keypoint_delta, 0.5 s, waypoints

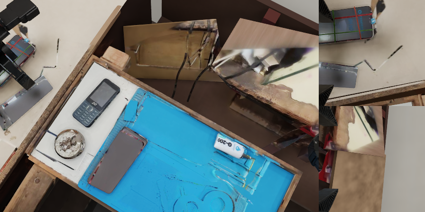R 404 772 146, 29 59 75, 93 0 -36, 108. L -349 841 330, 1 100 1, 73 0 -69, 108. Camera 878, 0 96 28, 100 0 0

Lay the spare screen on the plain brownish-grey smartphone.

L507523437487500494507500501
